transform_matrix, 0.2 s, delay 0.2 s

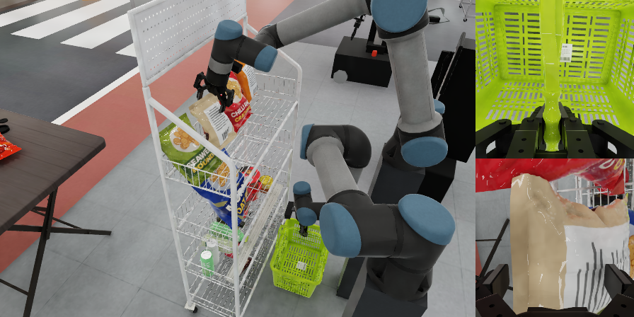R 679 -81 1043, 29 -3 -96, -95 10 -29, 85. L 287 -228 344, -17 0 -98, 5 -100 -1, 6. Camera 186 848 1649, 30 -72 -63, -92 -38 0
right matrix: -0.107 -0.951 0.289 0.679 -0.994 0.102 -0.034 -0.081 0.003 -0.291 -0.957 1.043; gripper: 0.085
left matrix: 0.983 0.052 -0.174 0.287 0.053 -0.999 0.001 -0.228 -0.173 -0.011 -0.985 0.344; gripper: 0.006

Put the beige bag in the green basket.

right matrix: -0.112 -0.988 0.108 0.645 -0.994 0.110 -0.016 -0.077 0.004 -0.109 -0.994 1.061; gripper: 0.084
left matrix: 0.985 0.014 -0.171 0.291 0.014 -1.000 0.002 -0.159 -0.171 -0.005 -0.985 0.444; gripper: 0.000
